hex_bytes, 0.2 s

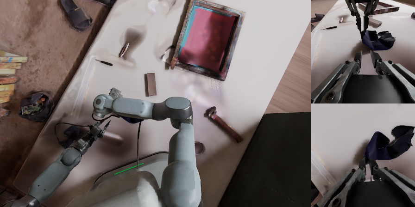R -233 1248 62, -1 100 0, 86 0 -51, 11. L -279 1253 -13, 53 53 67, 78 1 -62, 25. Camera 1321, 0 100 7, 100 0 0

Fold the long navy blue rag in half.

7F38557468087FF7FEFFF800800800800800800C1D
